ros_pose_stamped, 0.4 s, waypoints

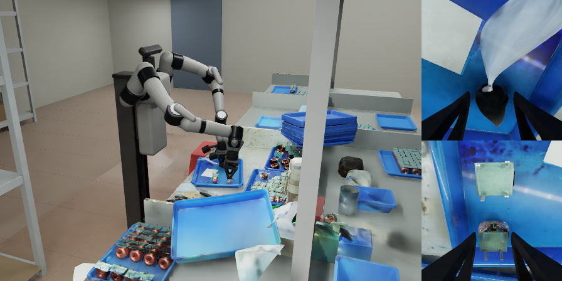R 441 -89 46, -11 -3 -99, -26 97 -1, 44. L 347 88 19, 0 0 -100, -46 89 0, 54. Camera 902 -1662 823, -31 89 -34, 94 33 0
right_pose: {position: {x: 0.4405, y: -0.0891, z: 0.0461}, orientation: {x: 0.129, y: -0.990, z: 0.010, w: 0.056}}
right_gripper: {position: 0.0443}
left_pose: {position: {x: 0.3472, y: 0.0878, z: 0.0194}, orientation: {x: -0.235, y: 0.972, z: 0.002, w: 0.000}}
left_gripper: {position: 0.0545}

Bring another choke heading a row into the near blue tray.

right_pose: {position: {x: 0.4539, y: -0.0908, z: 0.0949}, orientation: {x: 0.118, y: -0.992, z: 0.008, w: 0.047}}
right_gripper: {position: 0.0442}
left_pose: {position: {x: 0.3450, y: 0.1010, z: 0.0756}, orientation: {x: -0.235, y: 0.972, z: 0.002, w: 0.000}}
left_gripper: {position: 0.0549}
